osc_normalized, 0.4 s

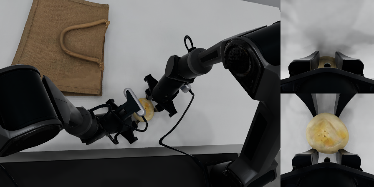R 236 -155 19, -10 17 -98, 86 51 0, 33. L 195 -90 12, 33 -58 -75, 87 49 0, 32. Camera -2 -2 720, 36 -15 -92, -5 -99 14

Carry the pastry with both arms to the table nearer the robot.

[0.078, -0.159, 0.172, -0.003, 0.005, 0.000, -0.47, -0.074, 0.167, 0.195, -0.005, -0.003, 0.002, -0.48]
